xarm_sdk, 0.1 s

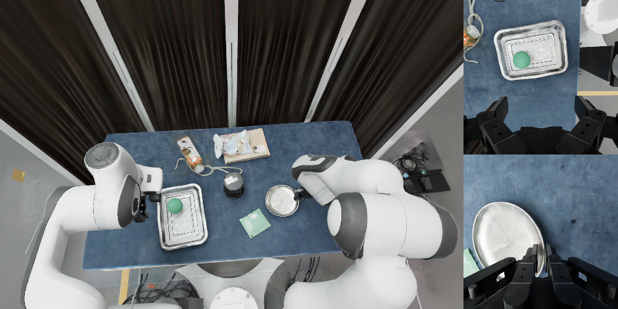R 412 -285 31, 0 35 -94, 3 -94 -35, 9. L 335 254 319, 1 0 -100, -100 1 -1, 85. Camera 50 -4 1171, 45 -1 -89, -5 -100 -1
right.set_servo_cartesian([412.1, -285.5, 31.3, -159.7, -0.5, 1.9])
right.set_gripper_position(89)
left.set_servo_cartesian([334.6, 253.6, 319.5, -179.4, -0.1, -90.4])
left.set_gripper_position(849)

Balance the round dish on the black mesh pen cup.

right.set_servo_cartesian([412.9, -285.7, 39.7, -145.0, 0.0, 2.5])
right.set_gripper_position(4)
left.set_servo_cartesian([340.5, 251.0, 299.8, -179.4, -0.1, -85.9])
